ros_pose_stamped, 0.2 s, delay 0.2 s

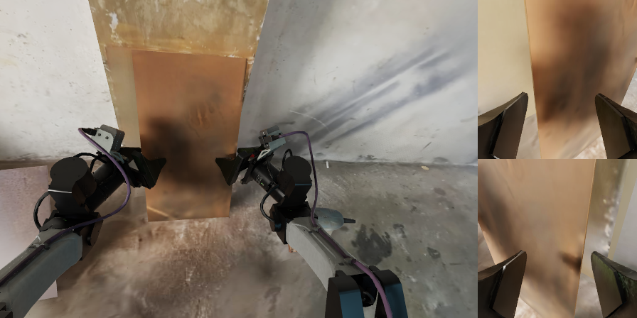R 434 -120 242, 82 57 0, 56 -80 -20, 75. L 435 85 246, 81 -58 1, -57 -80 20, 76. Camera 3 0 784, 60 -20 -78, -13 -98 15
right_pose: {position: {x: 0.4341, y: -0.1200, z: 0.2421}, orientation: {x: -0.691, y: -0.143, z: -0.652, w: 0.278}}
right_gripper: {position: 0.0749}
left_pose: {position: {x: 0.4346, y: 0.0848, z: 0.2458}, orientation: {x: 0.689, y: -0.149, z: 0.650, w: 0.283}}
left_gripper: {position: 0.0761}

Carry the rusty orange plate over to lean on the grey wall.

right_pose: {position: {x: 0.4538, y: -0.1118, z: 0.2615}, orientation: {x: -0.677, y: -0.147, z: -0.668, w: 0.273}}
right_gripper: {position: 0.0738}
left_pose: {position: {x: 0.4561, y: 0.0782, z: 0.2594}, orientation: {x: 0.679, y: -0.147, z: 0.665, w: 0.274}}
left_gripper: {position: 0.0697}
